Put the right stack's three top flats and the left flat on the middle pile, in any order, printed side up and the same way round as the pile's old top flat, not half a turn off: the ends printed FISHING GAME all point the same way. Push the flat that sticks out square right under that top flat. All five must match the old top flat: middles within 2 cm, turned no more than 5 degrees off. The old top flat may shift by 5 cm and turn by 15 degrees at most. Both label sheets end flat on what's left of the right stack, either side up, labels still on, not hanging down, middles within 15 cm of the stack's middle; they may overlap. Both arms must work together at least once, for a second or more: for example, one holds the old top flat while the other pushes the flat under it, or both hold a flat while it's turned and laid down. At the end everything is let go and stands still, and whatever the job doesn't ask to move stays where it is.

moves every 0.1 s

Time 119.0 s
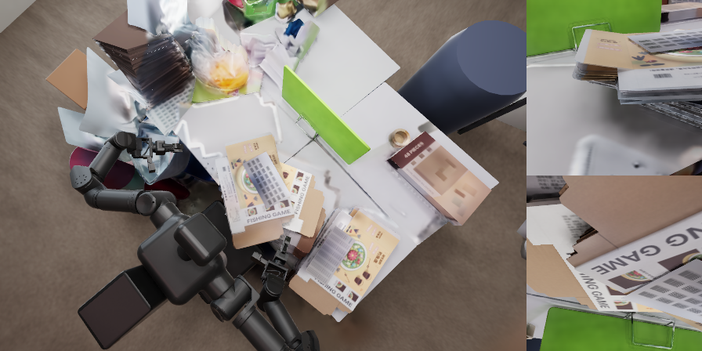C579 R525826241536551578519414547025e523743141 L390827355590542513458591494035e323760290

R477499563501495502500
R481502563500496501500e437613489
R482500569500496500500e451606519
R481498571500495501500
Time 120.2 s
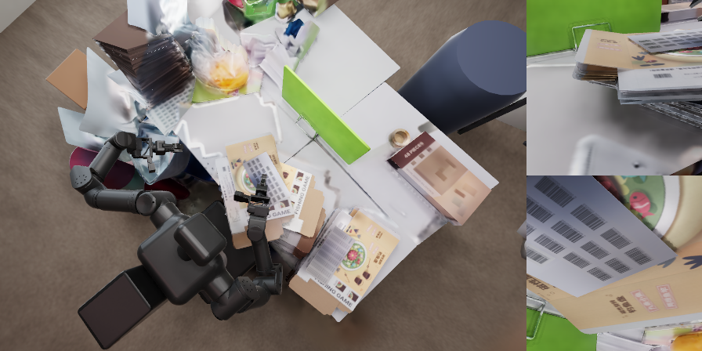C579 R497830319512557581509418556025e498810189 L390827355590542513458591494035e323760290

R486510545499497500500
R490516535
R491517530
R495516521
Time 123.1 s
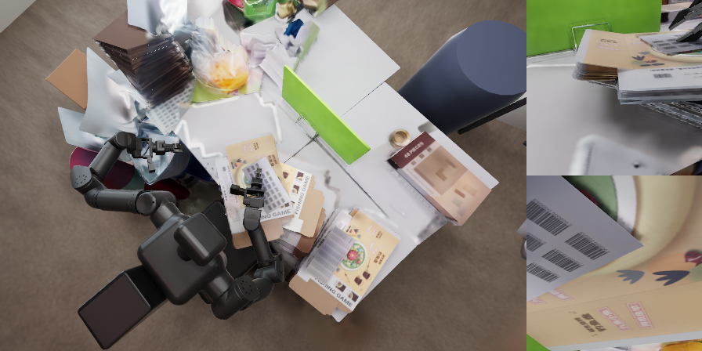C579 R491840324512557582508418556024e501808195 L390827355590542513458591494035e323760290

R487504443
R487504443
R487504443
R487505443
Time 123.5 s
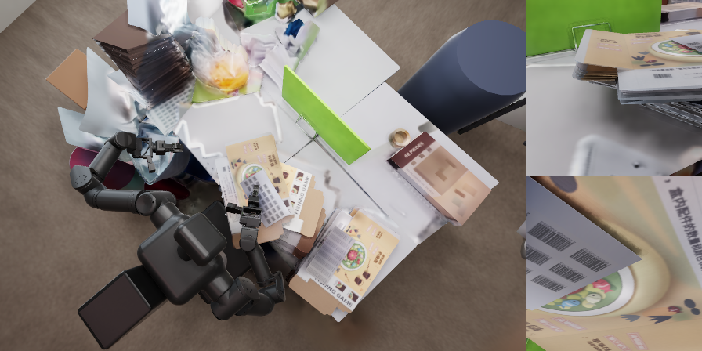C579 R487840301512556582508417556024e502806174 L390827355590542513458591494035e323760290

R487505443
R487504443
R487505442
R487505442
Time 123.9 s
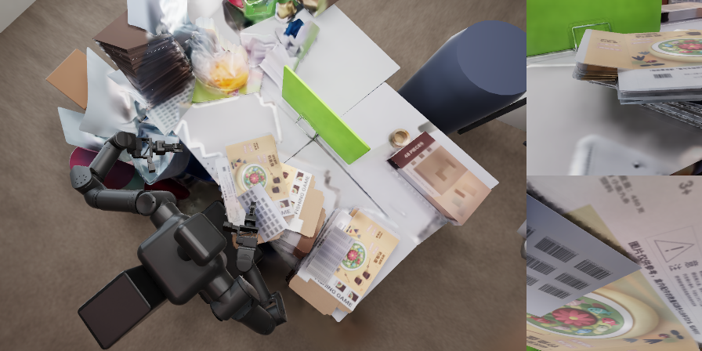C579 R483840279512556582508417555024e502798155 L390827355590542513458591494035e323760290

R491505465e496483471
R495505488e494496489
R498504497
R498504497
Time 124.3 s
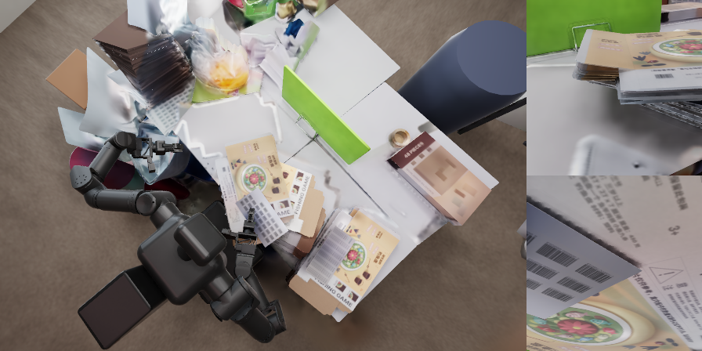C579 R482840273511556582508417556024e501794149 L390827355590542513458591494035e323760290

R498504498
R498504498
R498504498
R498504498
R499504495
R500504492499501500500
R501505487499503500500
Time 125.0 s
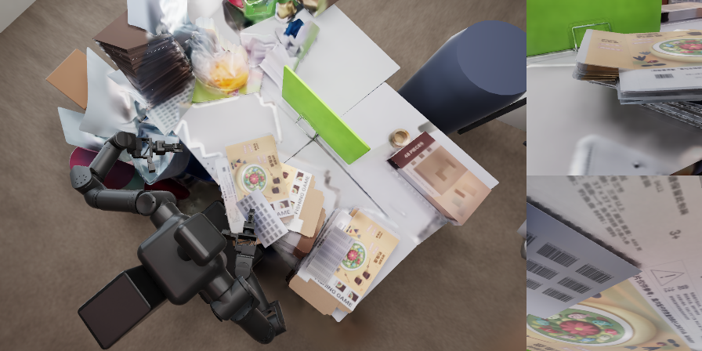C579 R483840272513556582509417555024e501793148 L390827355590542513458591494035e323760290

R501505483499504500500
R500505481498504501500
R500505481498504501500
R500505482498504500500
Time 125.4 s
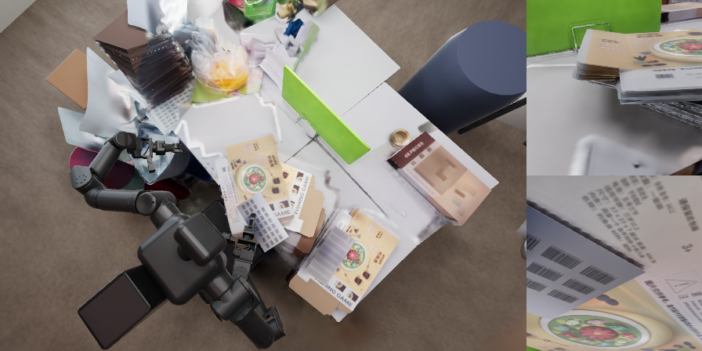C579 R484840266518556581512417555023e500791144 L390827355590542513458591494035e323760290

R500505481498504501500
R499505484499503501500
R499505488
R498505493
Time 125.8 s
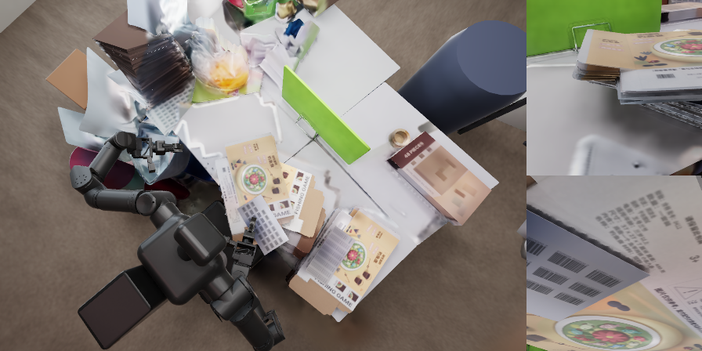C579 R484840261521556580514417554023e499789141 L390827355590542513458591494035e323760290

R498505496
R498505497
R498505497
R498505497
R498505497
R498505497
R498505497
R500497497
R501489497500500500500
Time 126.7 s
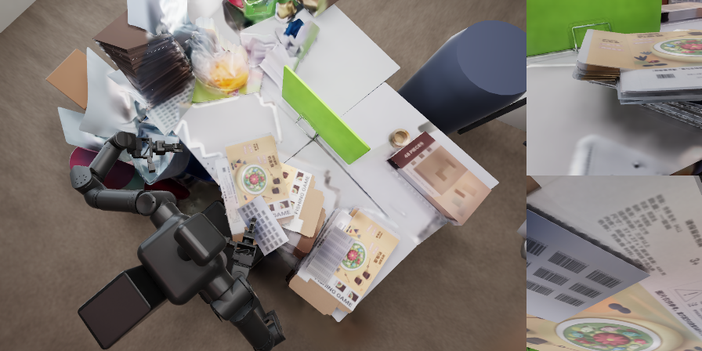C579 R485839260521557580514418555024e501786140 L390827355590542513458591494035e323760290

R507484490504497499500
R513484481506495499500
R521488472508493498500
R525491469511490498500
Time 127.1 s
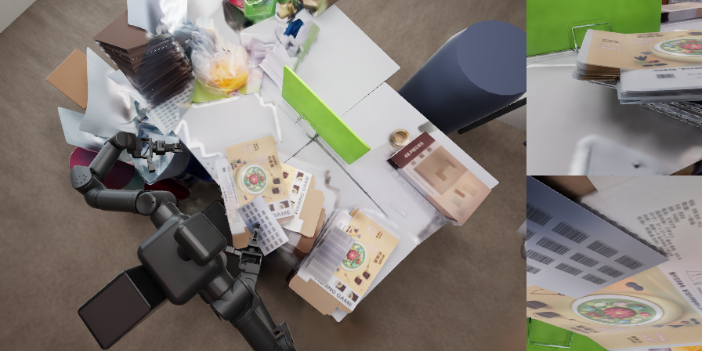C579 R490833252514546588510411545024e510770135 L390827355590542513458591494035e323760290

R528494465510490497506
R530497464509490496506
R528499463509489497506
R530501463510490498500
